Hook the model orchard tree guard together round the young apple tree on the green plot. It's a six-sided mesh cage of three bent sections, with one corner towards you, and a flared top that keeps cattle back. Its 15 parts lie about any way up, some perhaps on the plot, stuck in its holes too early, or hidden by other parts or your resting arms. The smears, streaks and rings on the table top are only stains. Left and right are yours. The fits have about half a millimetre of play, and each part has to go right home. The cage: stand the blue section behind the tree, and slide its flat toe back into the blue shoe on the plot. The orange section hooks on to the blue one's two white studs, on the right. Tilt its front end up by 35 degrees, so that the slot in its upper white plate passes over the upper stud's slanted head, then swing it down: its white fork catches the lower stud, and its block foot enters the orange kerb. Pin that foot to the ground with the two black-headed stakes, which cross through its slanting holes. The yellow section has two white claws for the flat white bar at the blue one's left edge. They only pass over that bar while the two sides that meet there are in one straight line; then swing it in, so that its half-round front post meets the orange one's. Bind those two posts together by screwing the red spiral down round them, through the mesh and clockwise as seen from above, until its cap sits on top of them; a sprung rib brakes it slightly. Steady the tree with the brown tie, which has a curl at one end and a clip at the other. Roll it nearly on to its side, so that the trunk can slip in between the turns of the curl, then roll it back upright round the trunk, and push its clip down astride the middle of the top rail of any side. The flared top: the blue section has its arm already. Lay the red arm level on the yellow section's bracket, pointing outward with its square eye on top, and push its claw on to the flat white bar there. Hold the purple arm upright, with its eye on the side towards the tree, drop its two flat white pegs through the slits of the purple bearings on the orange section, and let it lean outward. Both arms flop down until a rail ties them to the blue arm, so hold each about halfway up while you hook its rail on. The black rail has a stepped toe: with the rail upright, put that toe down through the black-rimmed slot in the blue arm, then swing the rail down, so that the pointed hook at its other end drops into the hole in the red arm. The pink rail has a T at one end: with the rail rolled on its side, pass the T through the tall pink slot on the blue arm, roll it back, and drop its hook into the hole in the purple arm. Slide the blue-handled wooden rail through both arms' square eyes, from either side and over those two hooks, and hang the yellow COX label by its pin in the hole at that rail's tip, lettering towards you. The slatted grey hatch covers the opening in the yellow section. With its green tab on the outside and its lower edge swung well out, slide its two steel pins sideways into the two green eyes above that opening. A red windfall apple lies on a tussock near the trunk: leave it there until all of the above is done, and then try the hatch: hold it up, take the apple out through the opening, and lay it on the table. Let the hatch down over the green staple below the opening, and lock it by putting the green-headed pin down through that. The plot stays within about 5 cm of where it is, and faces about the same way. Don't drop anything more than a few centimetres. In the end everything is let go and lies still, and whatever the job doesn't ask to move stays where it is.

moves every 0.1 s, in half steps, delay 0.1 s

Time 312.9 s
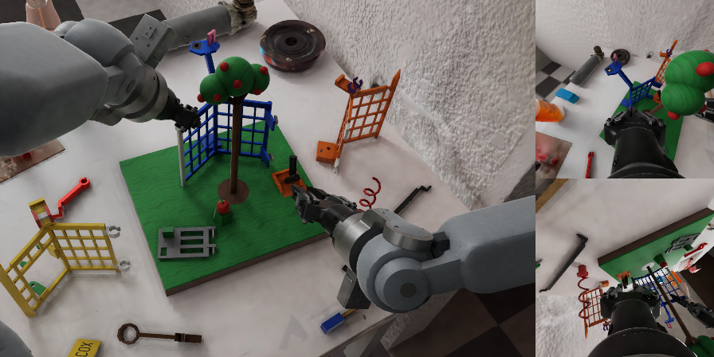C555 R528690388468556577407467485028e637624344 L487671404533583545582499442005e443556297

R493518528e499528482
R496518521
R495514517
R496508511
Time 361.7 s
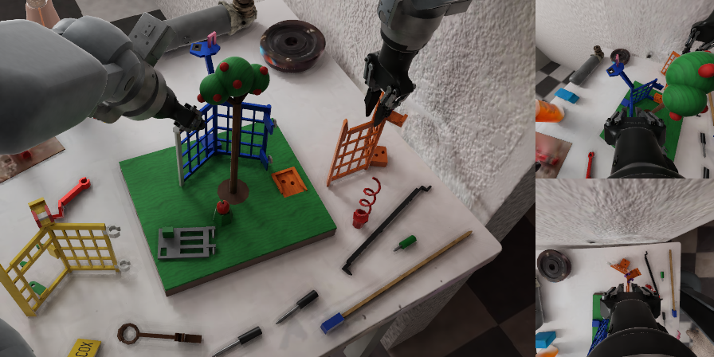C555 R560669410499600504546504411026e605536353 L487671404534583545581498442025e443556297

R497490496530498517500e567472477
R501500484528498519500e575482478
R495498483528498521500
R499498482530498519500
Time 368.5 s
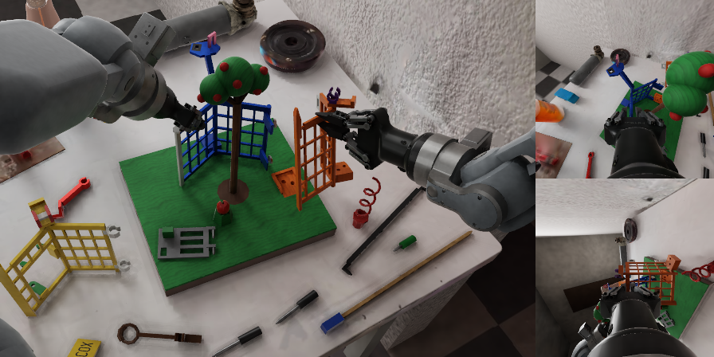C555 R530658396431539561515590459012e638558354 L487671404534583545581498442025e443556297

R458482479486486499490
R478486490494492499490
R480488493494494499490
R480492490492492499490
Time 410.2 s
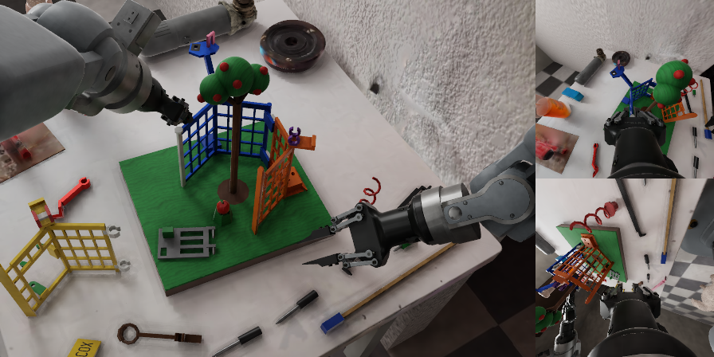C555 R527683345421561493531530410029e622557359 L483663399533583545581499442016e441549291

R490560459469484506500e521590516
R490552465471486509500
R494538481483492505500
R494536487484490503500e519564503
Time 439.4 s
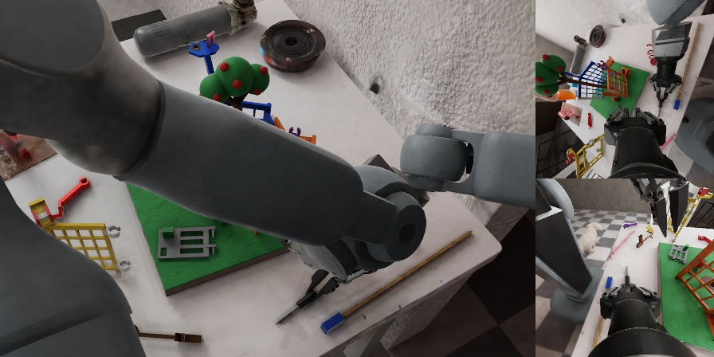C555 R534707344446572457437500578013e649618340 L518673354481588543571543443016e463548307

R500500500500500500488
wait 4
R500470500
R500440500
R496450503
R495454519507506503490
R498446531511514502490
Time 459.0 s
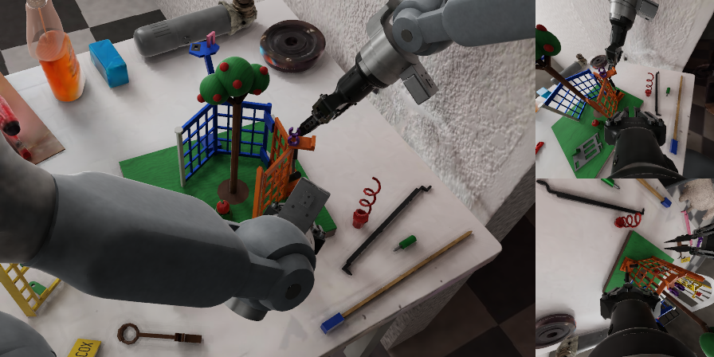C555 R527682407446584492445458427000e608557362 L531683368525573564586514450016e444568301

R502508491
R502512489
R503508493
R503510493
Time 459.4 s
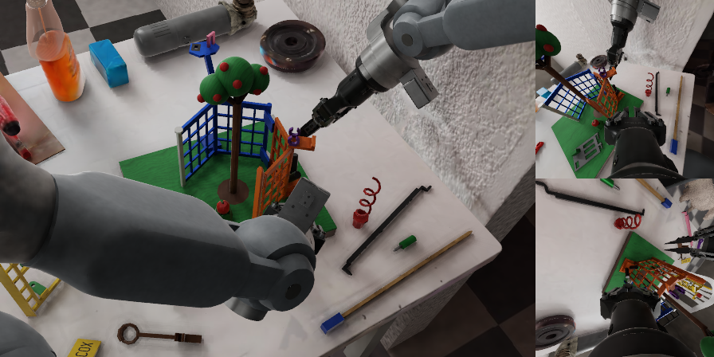C555 R527684405447584492445458427000e608557362 L531683368525573564586514450016e444568301

R501512496
R501512494
R501512494
R501512492
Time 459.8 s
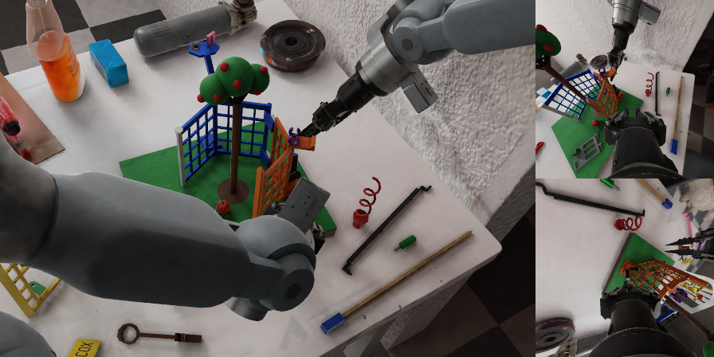C555 R527685405447584492445459427000e608557362 L531683368525573564586514450016e444568301

R501510494
R501510494
R501512494
R501512494
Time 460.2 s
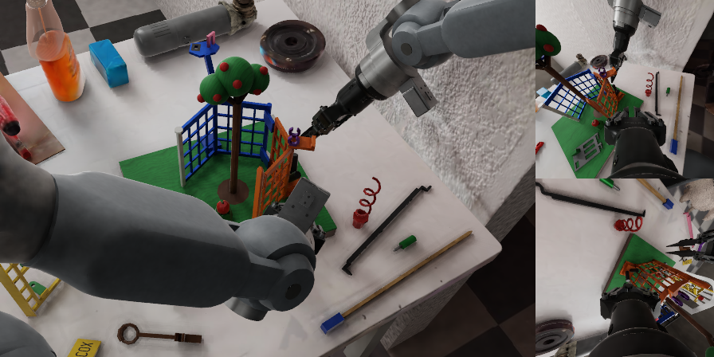C555 R527687404447584492445459427000e608558362 L531683368525573564586514450016e444568301

R501512492
R501512494
R501510492
R501506496
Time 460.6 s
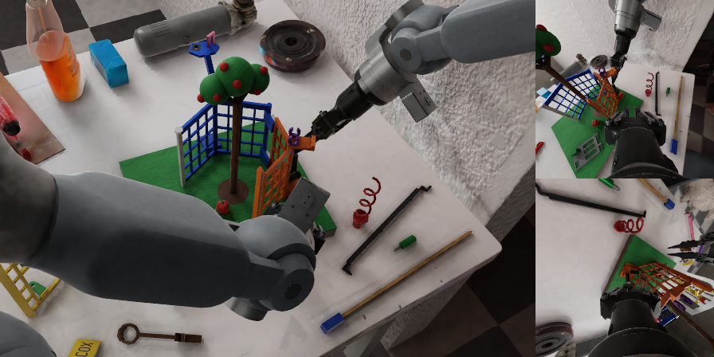C555 R527688403447584492445459427000e608559362 L531683368525573564586514450016e444568301

R501504496
R501504496
R501504496
R501504496
R501504496
R501504496
R501504496
R501504496
R500498500
R500494502
R500494502
R501494504
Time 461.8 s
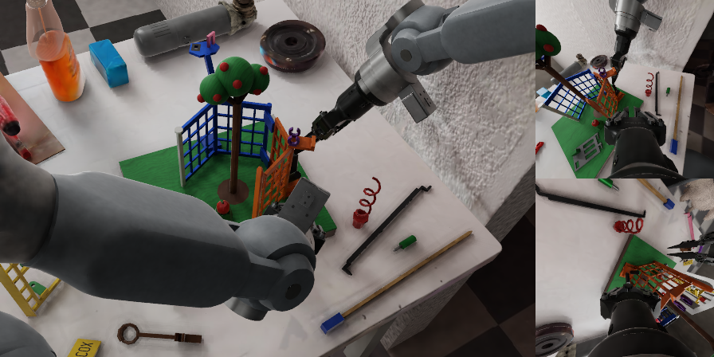C555 R527688403447584492445458428000e608559362 L531683368525573564586514450016e444568301

R499494504
R499494504
R499494504
R499496504
R499496504
R499496504
R499496504
R499496504
R499496504
R499496504
R498498502
R500498502
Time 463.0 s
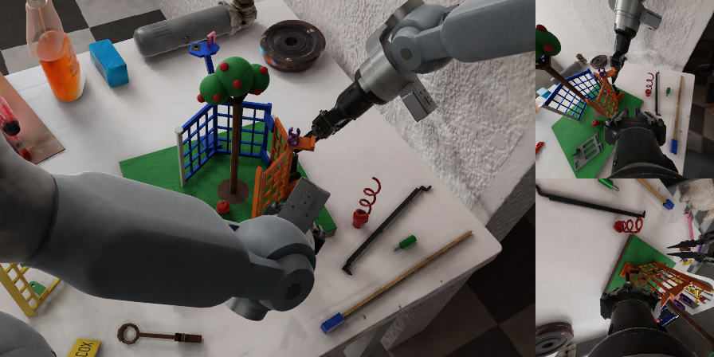C555 R527688403447584492445458428000e609558362 L531683368525573564586514450016e443567300

hold
R509486502 L477494488495512507509
R517476503 L456490473491524516509
R521468504 L437486477489528518507
R520470500 L442492472489528516500
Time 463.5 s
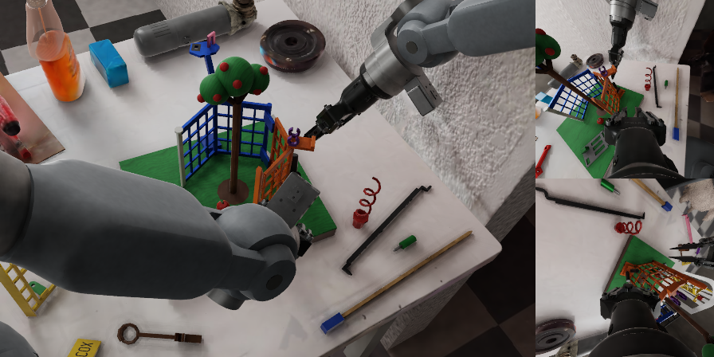C555 R530683404447584492445459427000e611556361 L523681363528580554574518435025e441559296

R512482500 L430504483491526516500
R504494497 L426514487489528516500
R501500496 L447512498494514511500
L448508504496514509500e489490484
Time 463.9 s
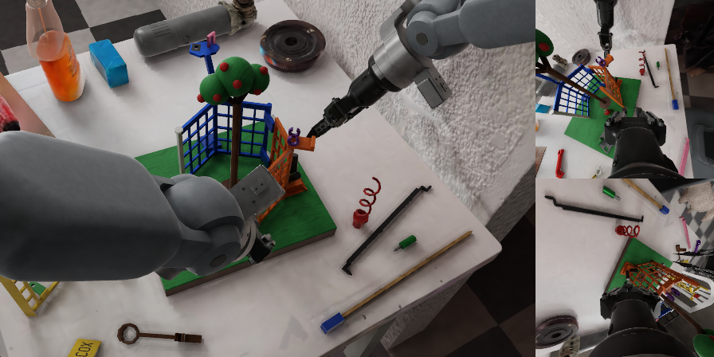C555 R531681404447584492445458427000e612554360 L512683361528585545562520424025e439552291

L441518489490524510500e489490484
L441512501494514509500
L443500511494516509500
L437496510488526510500
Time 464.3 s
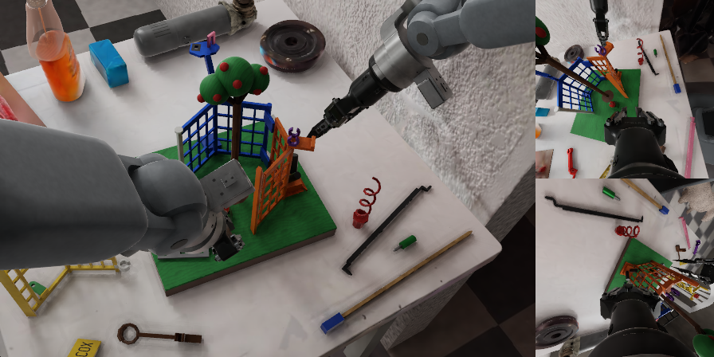C555 R531681404447584492445458428000e612554360 L504686358529589534548517414025e439549289

L420486527488528512500
L423482533488528510500
L448486526495516505500e505496503
L446492526495514505500e501506506
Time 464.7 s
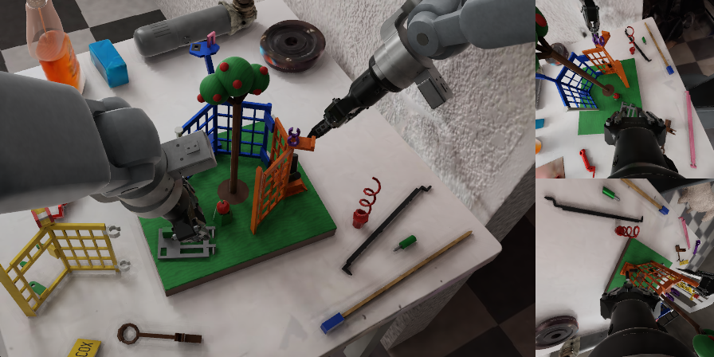C555 R531681404447584492445458428000e612554360 L490683362528593522530513406025e442545291

L447498512489520504500
L443496523491516506500
L452500517493512505500
L461504511492510503500
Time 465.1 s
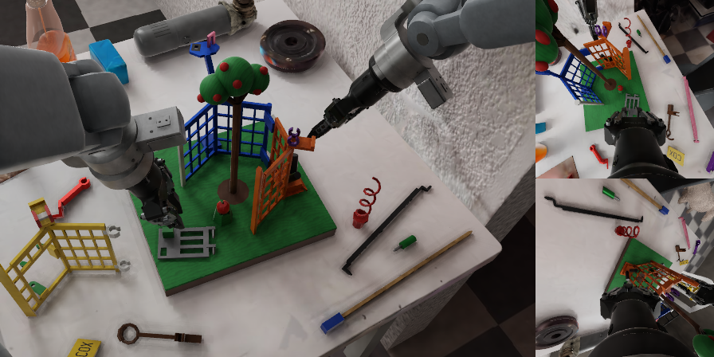C555 R531681404447584492445458428000e612554360 L481683364528595510516505402025e444547293

L467506508494508503500
L473504509496506503500
L478504504496506501500
L482504503
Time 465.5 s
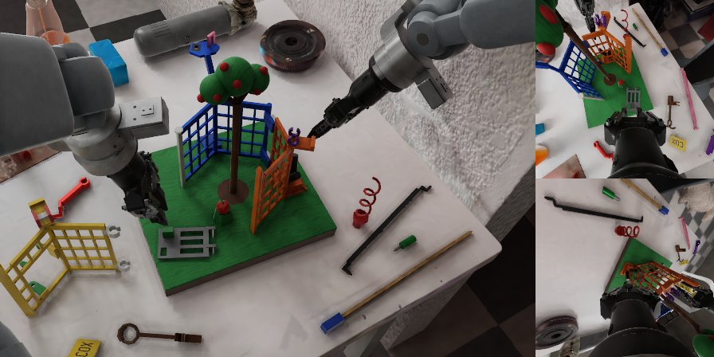C555 R531681404447584492445458428000e612554360 L476684365528596506512503401025e445548295

L484504503498502502500
L488504500496504501500
L488504500496504501500
L484504503498504502500
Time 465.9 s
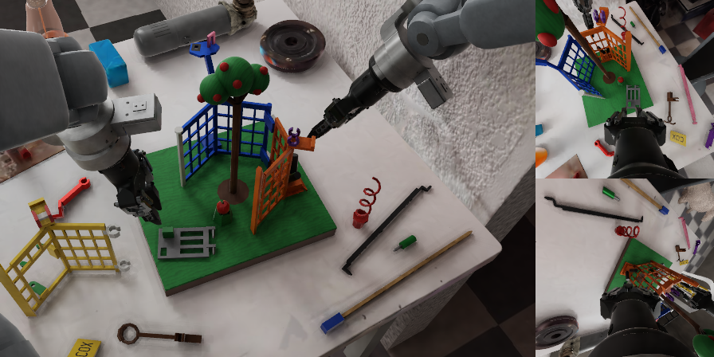C555 R531681404447584492445458428000e612554360 L474684365527596504510501400025e445549296

L490502502
L496502501e494508499
Le493508497
hold
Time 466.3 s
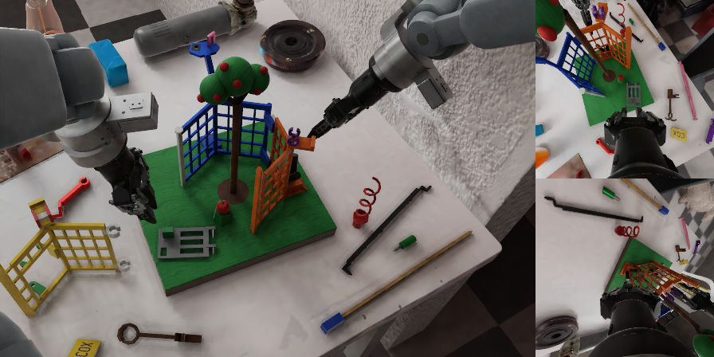C555 R531681404447584492445458428000e612554360 L473684366526596503508501400025e445550296

hold
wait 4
L504520501
L511538502
L512538500
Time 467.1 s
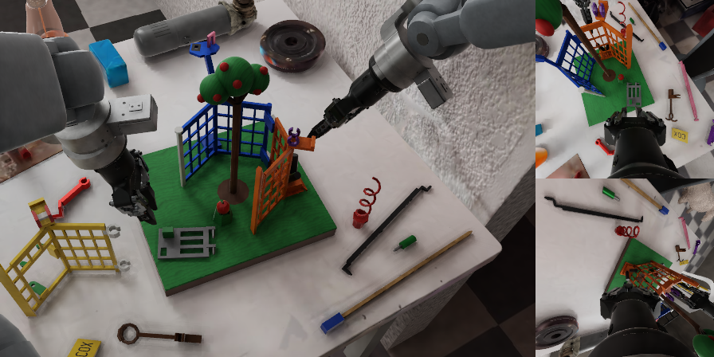C555 R531681404447584492445458428000e612554360 L473688365527596503509501400025e445552297

L511526502
L507522507
L507522505
L505516503
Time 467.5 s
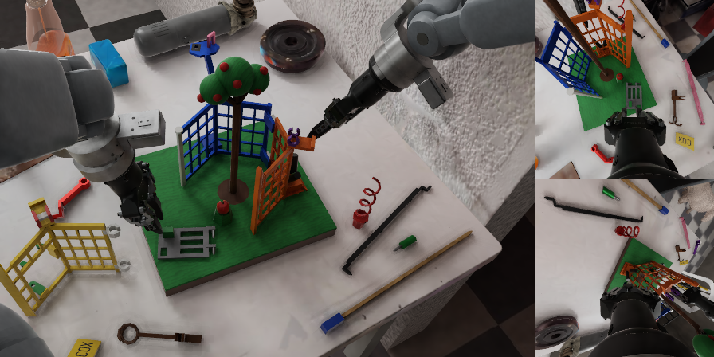C555 R531681404447584492445458428000e612554360 L475693365526596503509500400025e445556299

L505510505
L507510505e494514499
L507512503e494516499
L506512501
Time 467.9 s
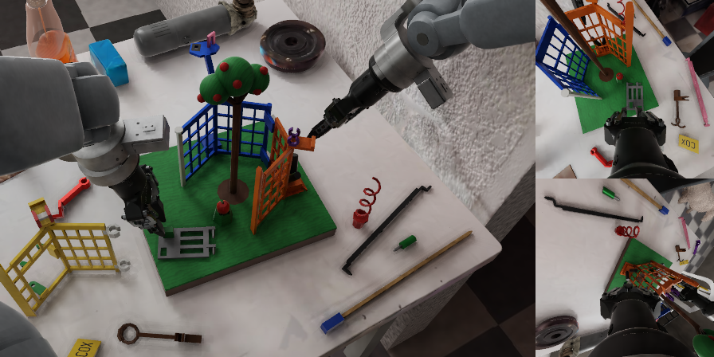C555 R531681404447584492445458428000e612554360 L476696366526596503508501400025e445559300

L502508502
L503506504
L503504504
L504504501500500502475
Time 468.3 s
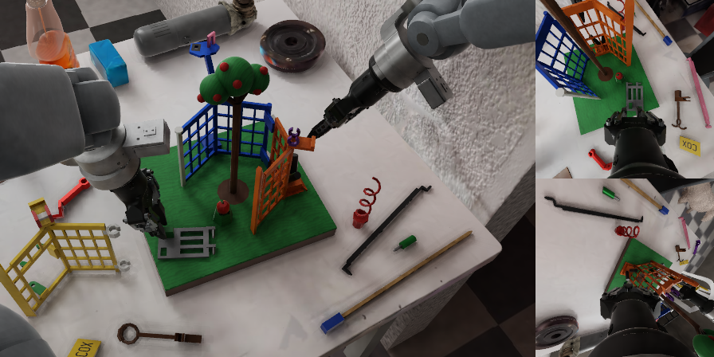C555 R531681404447584492445458428000e612554360 L476697366526596503509500400025e445560300

L503502504500500502475
L504500501500502500484
L504500501500500500491
L502500500500500500491
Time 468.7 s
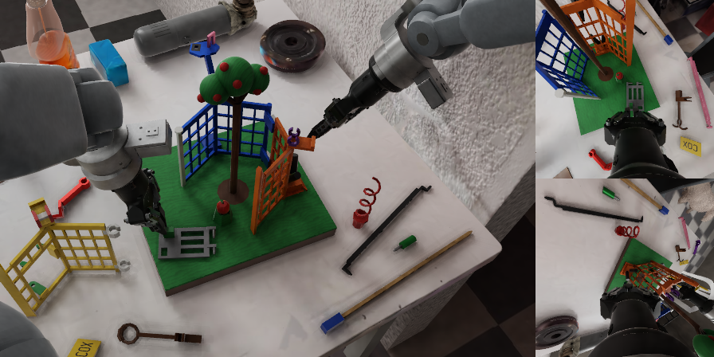C555 R531681404447584492445458428000e612554360 L476697366526597503509500400009e445560300

L504500499500500500491
L504500501
L504500501
L504500499e495504497
Le495504497
hold
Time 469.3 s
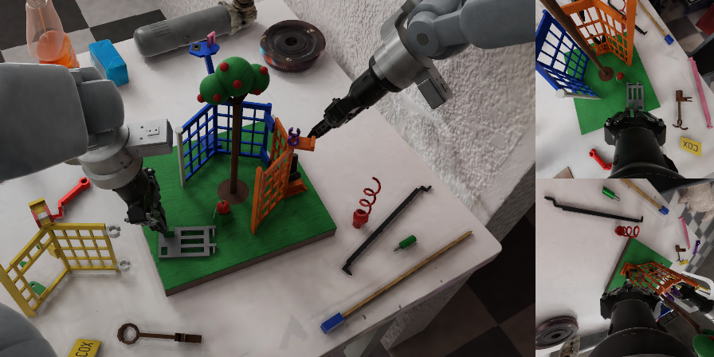C555 R531681404447584492445458428000e612554360 L476697366525597503509501400009e445560300

hold
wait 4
L500468500
L500438500
L515442493504486499491
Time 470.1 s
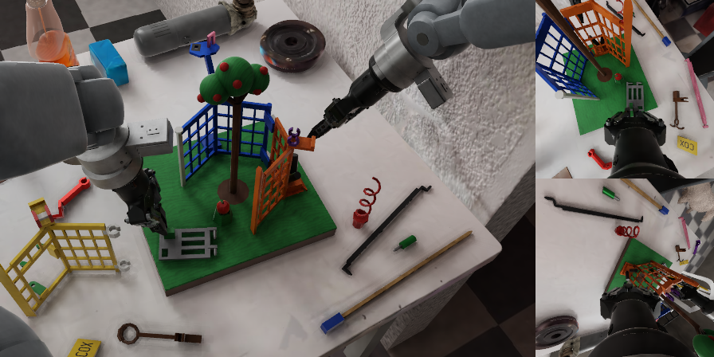C555 R531681404447584492445458428000e612554360 L476690366525597504511501401009e443557297

L534470475502472498491
L550498450497466496491
L552504454500464498491
L554508449500464500491
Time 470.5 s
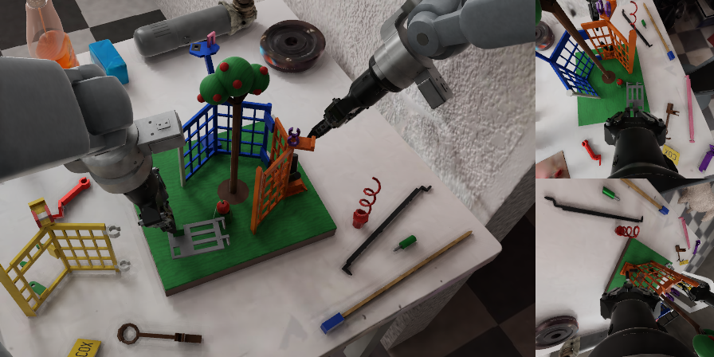C555 R531681404447584492445458428000e612554360 L483689360524596510533501406009e440553292

L556510449500464498491
L556510449500464498491e478510480
L552512450498464498491
L555516447498464498491
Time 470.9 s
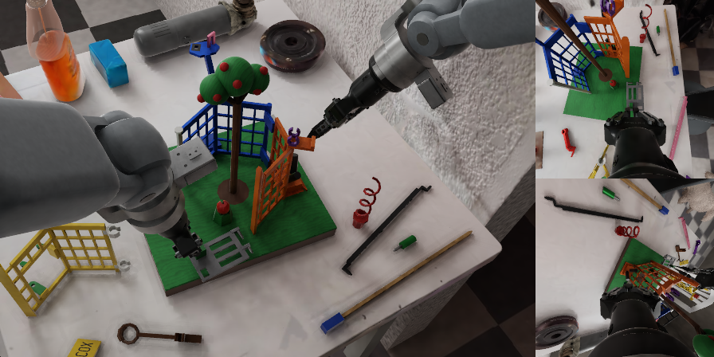C555 R531681404447584492445458428000e612554360 L493691350520596517562501421009e436554289

L552516452500464498491e503504506
L553516447500464498491e515498516
L548514452500464500491
L550518450498464500491
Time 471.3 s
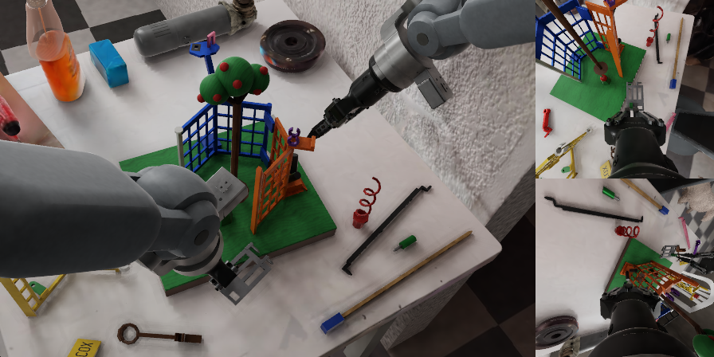C555 R531681404447584492445458428000e612554360 L503695342515596522582501442010e437556290

L550520452498466498491e517522527
L535512469500482498491e518506521
L524512473500484500491
L520514478500478502491
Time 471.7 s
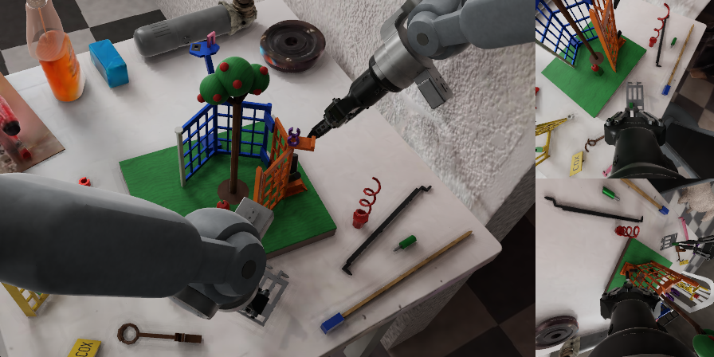C555 R531681404447584492445458428000e612554360 L509697336511596525591500458010e438560294

L527516473498482500491
L519510482500488500491
L509514492
L504516497
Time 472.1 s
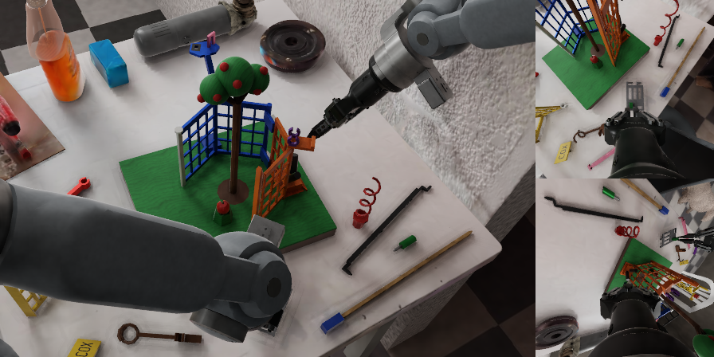C555 R531681404447584492445458428000e612554360 L512700332510596525593500464010e440564296

L498516502
L497514505
L499514504
L499510504
